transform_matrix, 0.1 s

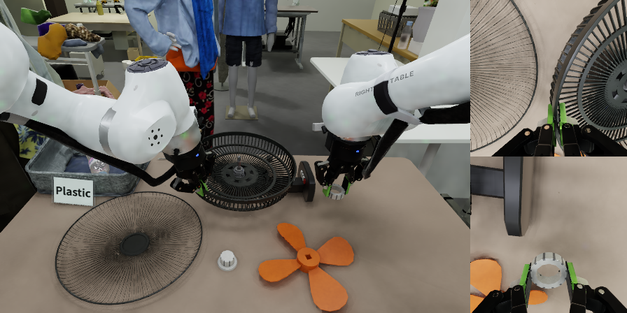R 521 -261 85, 1 0 -100, 19 -98 0, 48. L 498 82 101, 21 -18 -96, 73 -62 28, 8. Camera -50 3 570, 83 0 -56, 1 -100 2
right matrix: 0.982 0.190 0.005 0.521 0.190 -0.982 0.001 -0.261 0.005 0.000 -1.000 0.085; gripper: 0.048
left matrix: 0.648 0.732 0.213 0.498 0.762 -0.624 -0.176 0.082 0.004 0.276 -0.961 0.101; gripper: 0.008

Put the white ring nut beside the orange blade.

right matrix: 0.997 0.070 0.005 0.514 0.070 -0.998 0.000 -0.278 0.005 0.000 -1.000 0.060; gripper: 0.007
left gripper: 0.000
